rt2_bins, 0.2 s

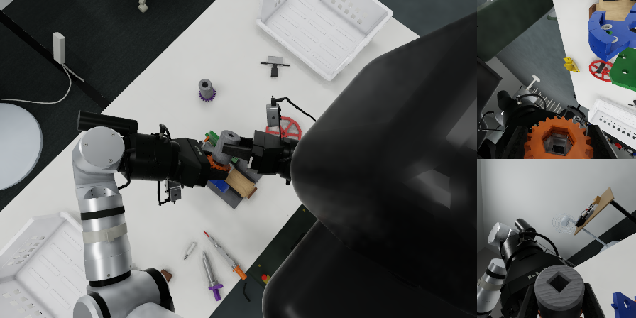R 282 -9 346, 88 46 7, 32 -51 -80, 44. L 279 39 318, -61 -54 -59, 78 -26 -57, 62. Camera 170 86 932, 13 -14 -98, -75 -66 0

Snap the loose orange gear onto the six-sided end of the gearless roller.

0 128 128 128 128 128 128 255 127 126 129 128 129 129 196
